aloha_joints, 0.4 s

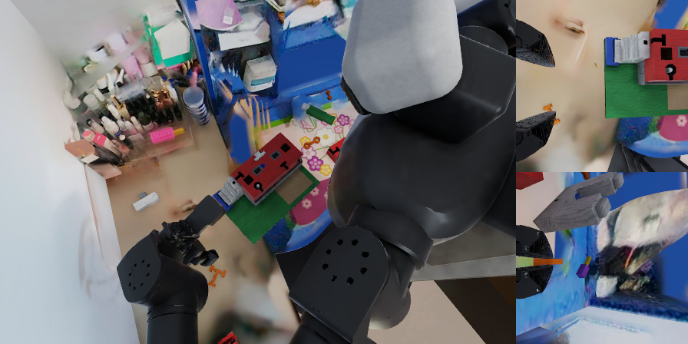R joints 58 -21 13 -73 -43 -64 -17, 31 -476 22, 76 -52 -39, -57 -82 0, 7. L joints -59 86 -83 -132 5 26 -60, 288 270 150, -7 -26 -96, -96 29 -1, 59. Camera 111 304 1000, 17 -30 -94, -86 -51 0
[-1.030, 1.502, -1.456, -2.309, 0.089, 0.448, -1.045, 0.64, 1.005, -0.372, 0.224, -1.281, -0.745, -1.116, -0.292, 0.08]

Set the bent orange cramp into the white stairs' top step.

[-1.030, 1.502, -1.456, -2.309, 0.089, 0.448, -1.045, 0.65, 1.088, -0.410, 0.208, -1.395, -0.709, -1.100, -0.356, 0.00]
